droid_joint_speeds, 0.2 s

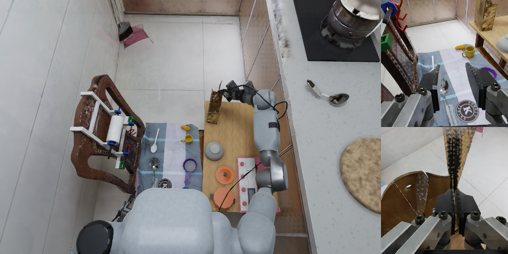R joints -12 67 8 47 0 -24 -58, 750 -161 296, 50 59 -63, 77 -64 1, 6. L joints 152 -70 -34 -136 -6 -26 -3, 181 195 329, 91 -19 -37, -21 -98 0, 28. Camera 28 -34 1420, 41 2 -91, 5 -100 1

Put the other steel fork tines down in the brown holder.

[-0.01, 0.03, 0.00, -0.12, -0.01, 0.11, 0.03, 1.00, 0.00, 0.00, 0.00, 0.00, 0.00, 0.00, 0.00, 0.72]
